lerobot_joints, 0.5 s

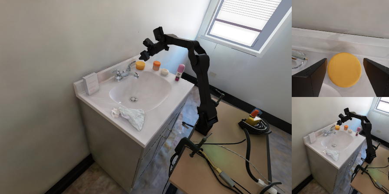R joints -24 130 117 -37 -22 -24, 561 -180 93, 70 11 -71, 15 -99 0, 55. Camera 70 576 519, 35 -66 -66, -80 -57 15
{"j1.pos": -24.2, "j2.pos": 129.6, "j3.pos": 117.0, "j4.pos": -37.5, "j5.pos": -22.4, "j6.pos": -24.4, "grip.pos": 64}

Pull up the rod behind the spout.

{"j1.pos": -24.3, "j2.pos": 129.8, "j3.pos": 121.8, "j4.pos": -42.0, "j5.pos": -22.5, "j6.pos": -24.5, "grip.pos": 42}
